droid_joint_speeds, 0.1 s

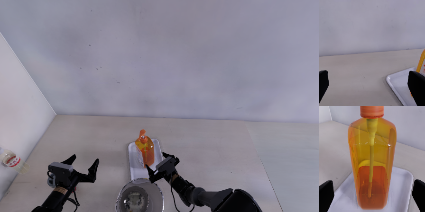R joints 49 98 -29 0 -49 1, 319 -27 162, 72 62 -29, 65 -76 0, 99. L joints -5 35 -15 0 -2 0, 249 262 272, 96 -14 -23, -14 -99 -1, 99. Camera -43 -63 905, 70 4 -71, 5 -100 0

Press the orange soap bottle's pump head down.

[0.00, -0.02, 0.01, -0.01, 0.01, 0.00, 0.00, 0.00, 0.00, 0.00, 0.00, 0.00, 0.00, 0.00]
